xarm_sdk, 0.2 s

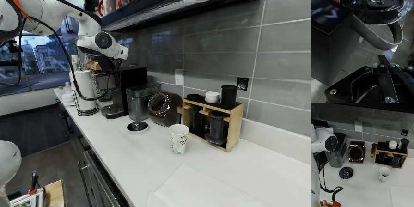R 600 528 412, 47 85 -24, -27 40 87, 0. Camera 228 -463 445, 51 79 -34, 83 -56 -6
arm.set_servo_cartesian([600.2, 527.7, 412.0, 105.5, 24.9, 157.4])
arm.set_gripper_position(0)

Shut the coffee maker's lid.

arm.set_servo_cartesian([638.8, 552.8, 404.5, 105.7, 24.1, 157.7])
